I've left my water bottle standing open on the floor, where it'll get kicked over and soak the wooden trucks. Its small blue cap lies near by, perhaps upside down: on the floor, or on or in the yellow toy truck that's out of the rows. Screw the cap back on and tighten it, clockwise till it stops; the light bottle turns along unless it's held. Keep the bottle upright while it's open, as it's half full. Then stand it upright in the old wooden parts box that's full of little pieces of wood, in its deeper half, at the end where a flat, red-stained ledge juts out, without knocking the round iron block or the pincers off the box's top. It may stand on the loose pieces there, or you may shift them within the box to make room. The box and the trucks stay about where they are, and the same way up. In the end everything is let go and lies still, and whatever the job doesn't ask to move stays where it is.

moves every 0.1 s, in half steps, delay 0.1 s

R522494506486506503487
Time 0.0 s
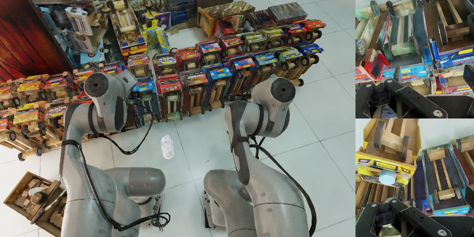C561 R574689376502588548400500505087e552644229 L446688382500587549400499502087e454646230

R541490512473514505487
R557482519462518505475
R553482520462516505485
R545484511468514504476
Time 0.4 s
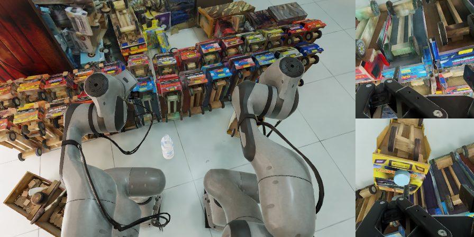C561 R582687379503595530401498515070e552633241 L446688382500587549400499502087e454646230

R540484508474512503484
R532488508478510502491
R517494505486506503500
R515494505490504502500
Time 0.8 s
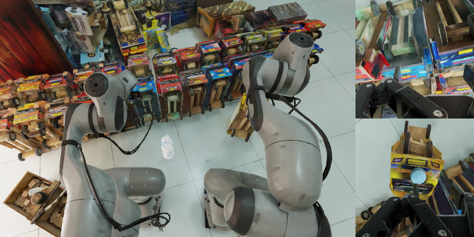C561 R589685381502599513403499523050e553625256 L446688382500587549400499502087e454646230

R515496501490506502500
R517494503488506502500
R516494507490504502500
R515496505490504500500
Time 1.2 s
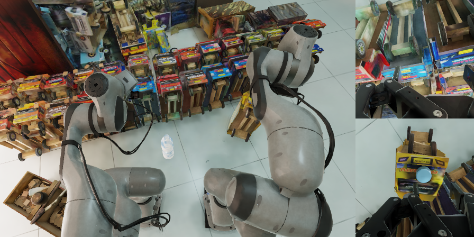C561 R592684382501600506404499527049e555622263 L446688382500587549400499502087e454646230

R515494501490504500500
R513496504490504502500
R509498502494504501500
R504498501
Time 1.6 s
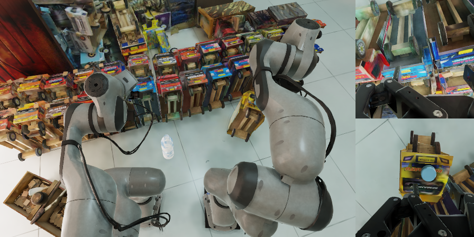C561 R595684382500600500404500529049e556621268 L446688382500587549400499502087e454646230

hold
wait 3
R497522496
R495546495
R495558497
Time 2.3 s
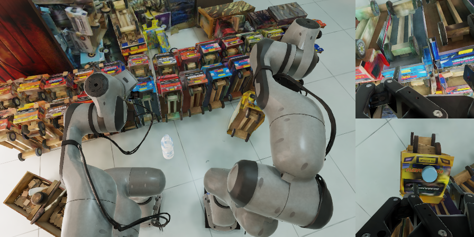C561 R595686382500600499405500530049e556621269 L446688382500587549400499502087e454646230

R498548498
R500532498
R502526498
R502524500
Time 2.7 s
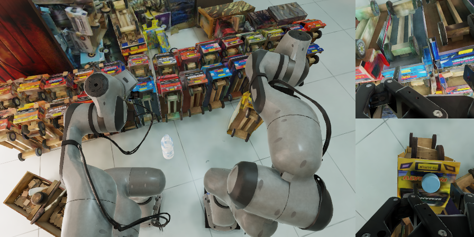C561 R594695381500600499405500530049e556621268 L446688382500587549400499502087e454646230

R502520500
R502518500
R502516500
R502516500
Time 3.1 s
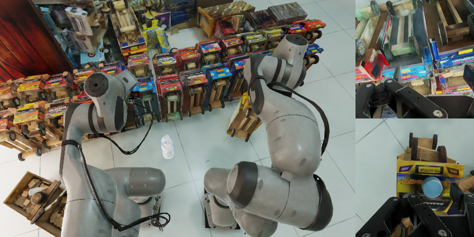C561 R594698381500600499405500530049e556621268 L446688382500587549400499502087e454646230

R502512502
R502508502
R502504502
R502506502502498500460
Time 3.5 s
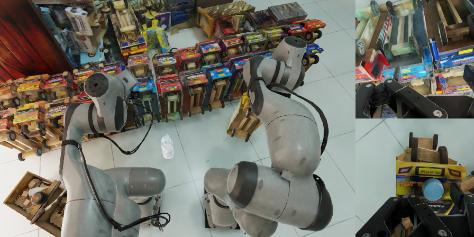C561 R594700381500600499405500530049e556621268 L446688382500587549400499502087e454646230

R502506502502498500460
R502506500502500500460
R502502500500500500462
R502500500500500500469
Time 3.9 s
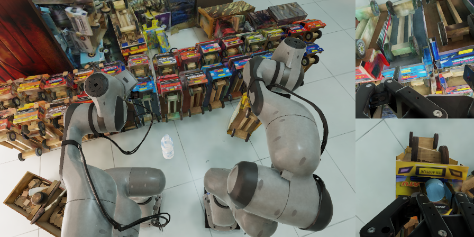C561 R594701381500600500404500530030e556621268 L446688382500587549400499502087e454646230

R502502500500500500469
R502490500500500500469 L501494484
R502478500 L503488465498498498500
R482456491500486500490 L503486455490494490500
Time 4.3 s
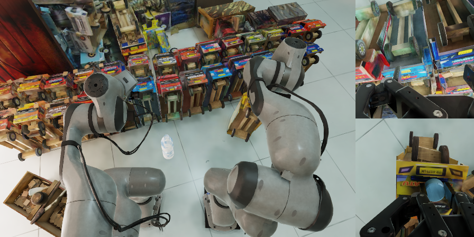C561 R594700382500600500405500530030e556621267 L446687380501588548400499502087e454647230

R462446483500474500490 L504492458484488483500
R458452482500478500490 L501494475485490485500
R460464481500474500490 L504494471482490483500
R456472482498466500490 L506496460479486478500
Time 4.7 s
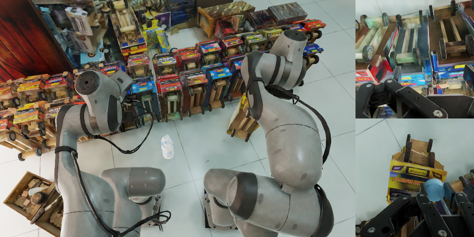C561 R588690379500600500401500514030e555623262 L447686372506591540401509495087e455649228

R447474478500464500490 L503498455477486476500
R446478476500464500490 L504500456477486478500
R449490478500464500490 L506504456477484476500
R445496478500464500490 L506504456477484476500
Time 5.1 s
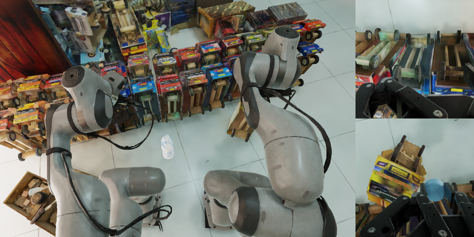C561 R577686375500600500401500487030e556625256 L448686363518595526405524481087e456647229

R445500478500464500490 L506508458477486476500
R444502476500464502490 L508512460477486476500
R445508478500464502490 L509514462479484476500
R445508478500462502490 L508516460479484478500
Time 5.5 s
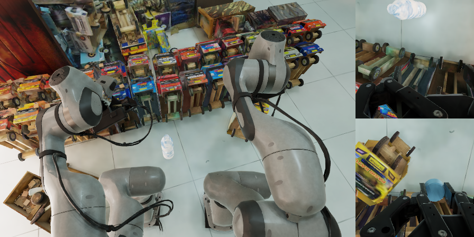C561 R566686371500600500408500461030e559627251 L449688354533594513413535466087e457646230

R444510476500462500490 L508520460479486478500
R445510478500464500490 L509522464477486476500
R443514481500464500490 L510524467477484476500
R445516480500464502490 L510526467477484476500
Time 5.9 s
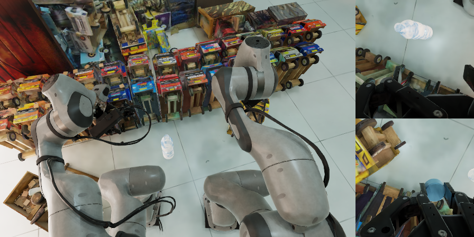C561 R555687366501600500422500437030e563630247 L451693346547588503424542450087e458645231

R446516482500464502490 L512528469479484476500
R446516482500464502490 L511530471479486476500
R444516483500464500490 L511532475479486476500
R446516482500464500490 L514532477477484476500
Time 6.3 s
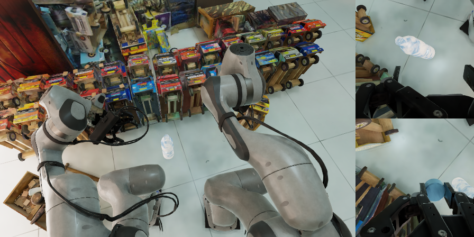C561 R544691362500600499442500418030e567631245 L453699339561579495438544435087e460642234

R446516482502464502490 L515534481477484476500
R446516482502464502490 L515536483479484476500
R444518483500464502490 L516538491479484476500
R444518485500464500490 L517538493479484476500
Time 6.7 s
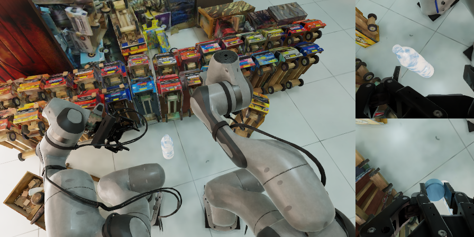C561 R533694359501600500467500406030e572632245 L456706335575566491454542421087e460638238

R444516487500464502490 L518538497479486478500
R444516487500464502490 L516538499477486478500
R444516485500464500490 L517538505477484476500
R444516487500462500490 L518538509479484476500
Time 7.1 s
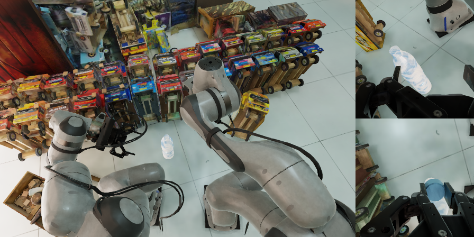C561 R522697355500600500493500400030e575631248 L460714334586551490470534411087e457632247

R440516487498462500490 L519538513479484478500
R443516489498464502490 L519536515479484478500
R443516489500464500490 L520534520479484476500
R442514487500464502490 L518536521479484476500
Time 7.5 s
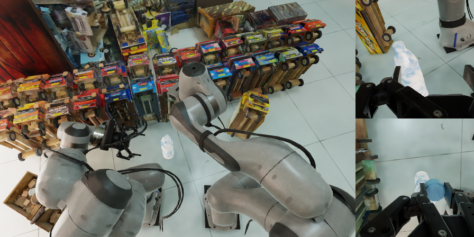C561 R510700353500600500521500402030e577629253 L464721336594534494486522404087e451625261

R442512485500464500490 L519534525479486478500
R443512489498464500490 L518532527479484478500
R464506495500480500490 L510518518487492486500
R469506496500484502490 L507516515489492488500
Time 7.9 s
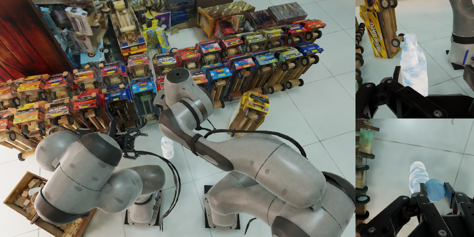C561 R499703350501600500545500411030e578627258 L468728340598518500499509400087e444621281

R468504492500478502490 L508510519487490486500
R461508489498476500490 L512518518487488484500
R477506496498488500490 L510514510495498493500
R484502499500492502490 L504506511
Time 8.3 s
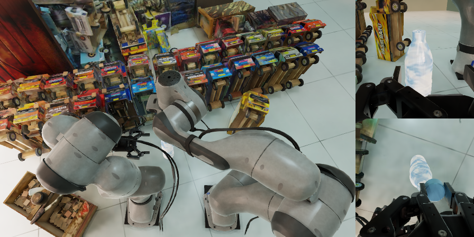C561 R493704348501600500557500418030e577625262 L470731343599510505505500400087e441620295

R483500495500490502490 L502502512
R480504494500488500490 L506506511
R481504498498490500490 L506510509
R482502500500490500490 L504510509
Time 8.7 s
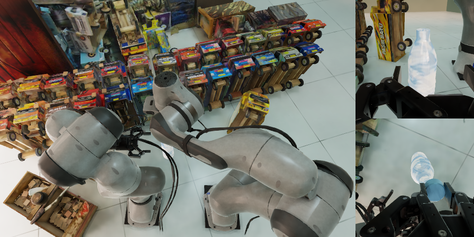C561 R490705348500600500563500422030e576624264 L471732344599509505505500400087e441620299

R483502497500490500490 L504508509
R483502495500492500490 L506508509
R488502500 L504506507
R492500502 L501504504
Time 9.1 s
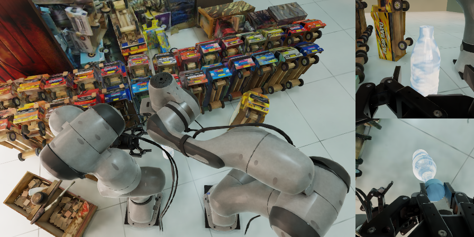C561 R487705347500600500568500426030e575624265 L472733346599509505505500400087e442621302

hold
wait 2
R498518498 L525506503500498498500
R497534496500498502490 L552512504
R497544496 L566518501
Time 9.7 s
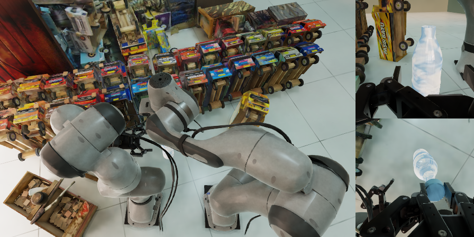C561 R487707347500600500568500427030e575623266 L475734346599508505505500400087e442621303

R498536498 L554514504
R500524498 L535508503
R498520498 L529508502
R498518498 L525508501
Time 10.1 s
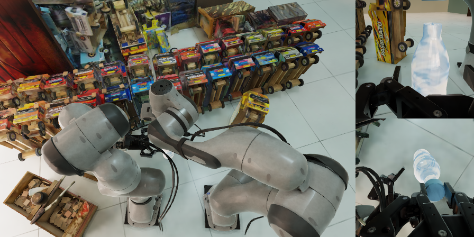C561 R487713347500600500568500427030e574623266 L485736347599508505505500400087e443621303

R498514500 L521506502
R500512500 L516506501
R500510500 L516506501
R500512500 L516506501
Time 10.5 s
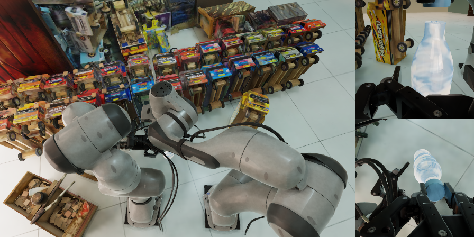C561 R487716347500600500568500427030e574623267 L489738347599508505506500400087e444621304

R500512500 L515506501
R500508500 L511504502
R498502498 L506502501
L504502499500500500460
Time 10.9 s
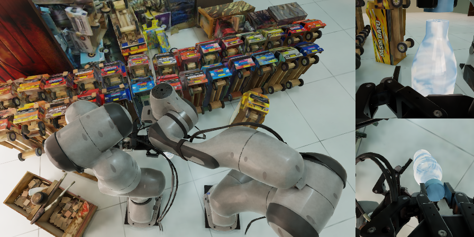C561 R487717347500600500568500427030e573623267 L491738347599509505505500400087e445621305

L504502499500500500460
L504502499500500500460
L502502500500500500460
L502502500500500500460
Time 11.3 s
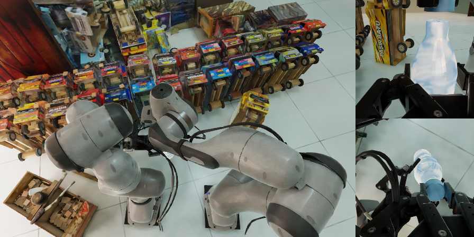C561 R487717347500600500568501427030e573623267 L491738347600508505505500400062e445621305

L500502500500500500460
L500502500500500500460
L500502500500500500460
hold
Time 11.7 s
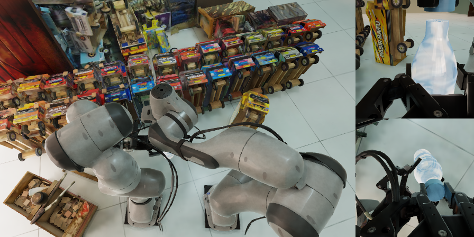C561 R486718346500600500568501427030e573623267 L492738347600508505506500400060e445621305

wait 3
R502508502
R504516501500502500490
R504514501
R502512502
R502510502
R502514502
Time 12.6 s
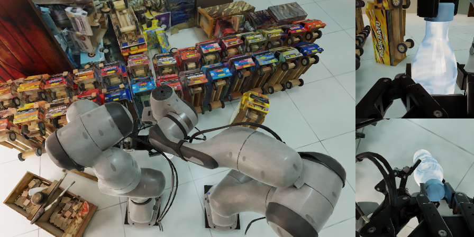C561 R487720347500600500568501426030e573623268 L492738347600508505505500400060e445621306

R502516502
R500514502
R500512500
R502512500500546498490
